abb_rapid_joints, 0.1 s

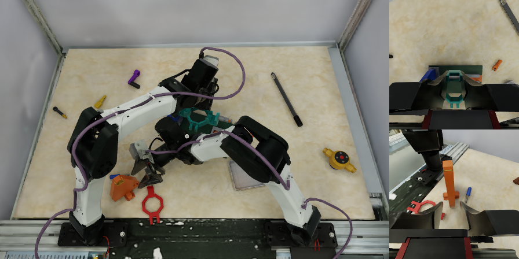R joints 57 125 70 23 -60 -29, 160 182 53, -48 84 -25, 87 50 1, 46. L joints -43 117 95 -28 -16 -18, 407 -28 121, 65 -24 -72, -34 -94 1, 32. Camera -167 -35 953, 49 4 -87, 1 -100 -4
T_ROB_R: MoveAbsJ [56.8,125.5,70.1,23.4,-59.6,-29.4], vmax, fine, tool0;
T_ROB_R: g_MoveTo 46.1;
T_ROB_L: MoveAbsJ [-43.2,116.8,95.5,-27.6,-16.2,-18.0], vmax, fine, tool0;
T_ROB_L: g_MoveTo 32.0;

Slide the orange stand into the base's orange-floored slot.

T_ROB_R: MoveAbsJ [57.9,128.1,75.5,15.3,-63.0,-34.0], vmax, fine, tool0;
T_ROB_R: g_MoveTo 39.7;
T_ROB_L: MoveAbsJ [-43.6,117.1,95.5,-27.4,-16.5,-18.1], vmax, fine, tool0;
T_ROB_L: g_MoveTo 0.0;
